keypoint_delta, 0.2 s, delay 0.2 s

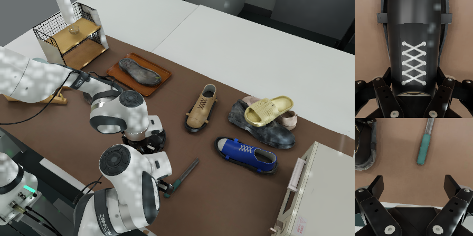R -71 797 328, 15 95 26, 89 -2 -45, 87. L -143 914 498, -2 100 -1, 89 2 -46, 72. Camera 965, 0 80 60, 100 -1 0

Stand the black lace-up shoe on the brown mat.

R444535494501492521509496516 L502503495469498519539501481
